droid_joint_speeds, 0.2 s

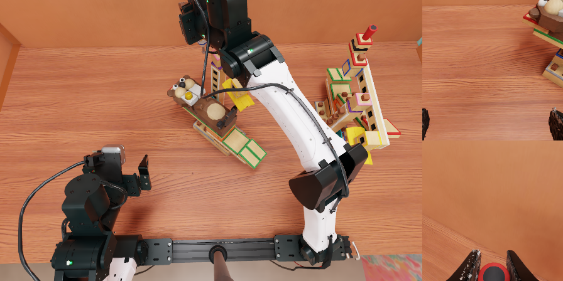R joints 32 122 128 -23 0 0, 539 77 379, 83 49 -27, 51 -86 1, 17. L joints -1 27 35 -40 2 1, 225 239 215, 85 -5 -52, -5 -100 1, 96. Camera 60 34 796, 34 -1 -94, -3 -100 0

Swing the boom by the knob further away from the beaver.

[-0.13, 0.04, 0.07, -0.03, 0.03, 0.01, 0.85, 0.00, 0.00, 0.00, 0.00, 0.00, 0.00, 0.00]
